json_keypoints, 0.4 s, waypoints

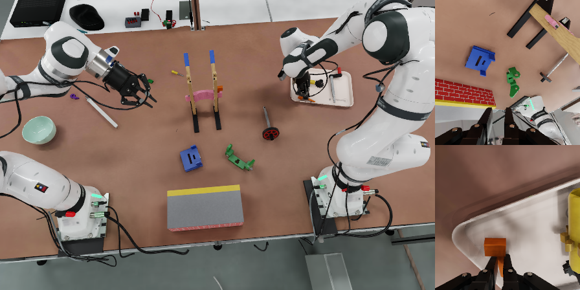R 438 -503 23, -29 -41 -86, 82 -57 0, 12. L 279 189 291, -30 -65 -69, 68 -66 32, 20. Camera -264 -18 1050, 42 -2 -91, -8 -100 -1
{"right": {"points": [472.7, -453.4, 126.3, 425.4, -494.0, 22.5, 451.3, -512.1, 22.6]}, "left": {"points": [315.2, 267.4, 374.4, 292.6, 175.9, 297.5, 265.5, 201.9, 284.8]}}

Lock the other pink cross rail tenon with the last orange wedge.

{"right": {"points": [473.1, -452.7, 136.7, 430.6, -495.8, 32.6, 447.0, -507.3, 32.6]}, "left": {"points": [315.2, 267.4, 374.5, 292.6, 175.9, 297.6, 265.5, 201.9, 284.9]}}
